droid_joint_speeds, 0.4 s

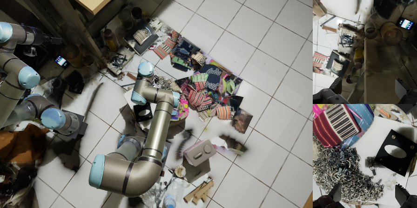R joints 93 -106 127 -112 -90 -55, 340 -155 171, 0 0 -100, -86 52 0, 88. L joints 71 -126 111 -104 -83 -15, 381 355 432, 49 -2 -87, 2 100 -2, 88. Camera -5 -314 1349, 22 7 -97, 30 -95 0

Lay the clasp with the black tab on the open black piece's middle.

[0.20, 0.42, 0.39, -0.82, 0.00, -0.53, 0.00, 0.00, 0.00, 0.00, 0.00, 0.00, 0.00, 0.00]
